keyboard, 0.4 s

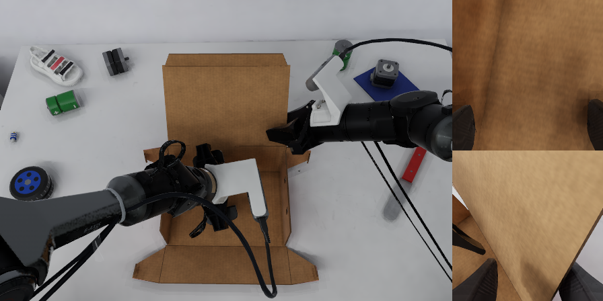R 81 590 376, -76 58 31, 55 30 78, 37. L -19 676 305, 28 88 38, 22 33 -92, 70. Camera 706, -2 87 49, 100 2 0

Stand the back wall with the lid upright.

R> r1 x1 L> s1 x1
